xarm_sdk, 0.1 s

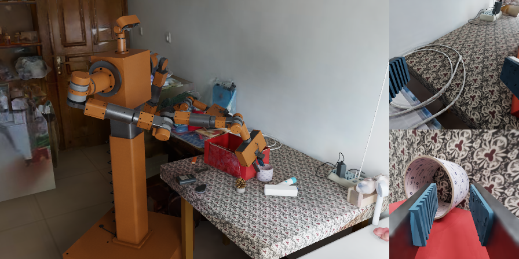R 701 3 78, 32 33 -89, -33 -84 -43, 29. L 470 396 141, 93 1 -37, 1 -100 -2, 88. Camera 995 -1672 873, -33 88 -34, 94 35 0
right.set_servo_cartesian([701.4, 2.9, 77.6, -154.4, -9.1, -26.0])
right.set_gripper_position(284)
left.set_servo_cartesian([469.6, 396.5, 141.0, -177.4, -68.1, -1.9])
left.set_gripper_position(850)

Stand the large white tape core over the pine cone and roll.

right.set_servo_cartesian([702.6, 5.5, 70.7, -154.3, -9.3, -26.1])
right.set_gripper_position(281)
